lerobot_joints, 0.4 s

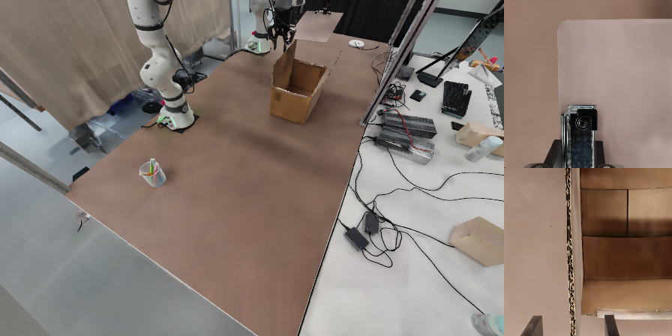R joints 13 5 30 -100 -3 104 -47, 439 -141 370, 2 0 -100, 100 2 2, 50. L joints -12 1 -18 -97 11 98 -31, 525 303 422, 9 13 -99, 2 -99 -13, 26. Camera 846 -1152 849, -29 50 -82, 87 49 -1
{"right_j1.pos": 13.2, "right_j2.pos": 4.5, "right_j3.pos": 29.7, "right_j4.pos": -99.9, "right_j5.pos": -3.1, "right_j6.pos": 104.2, "right_j7.pos": -47.4, "right_grip.pos": 57, "left_j1.pos": -11.7, "left_j2.pos": 1.2, "left_j3.pos": -17.6, "left_j4.pos": -97.3, "left_j5.pos": 10.8, "left_j6.pos": 98.3, "left_j7.pos": -30.6, "left_grip.pos": 29}

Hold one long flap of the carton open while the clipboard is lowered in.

{"right_j1.pos": 12.1, "right_j2.pos": 2.3, "right_j3.pos": 30.2, "right_j4.pos": -102.0, "right_j5.pos": -2.2, "right_j6.pos": 104.3, "right_j7.pos": -47.8, "right_grip.pos": 56, "left_j1.pos": -12.2, "left_j2.pos": 2.2, "left_j3.pos": -17.6, "left_j4.pos": -96.5, "left_j5.pos": 12.2, "left_j6.pos": 98.8, "left_j7.pos": -31.6, "left_grip.pos": 0}
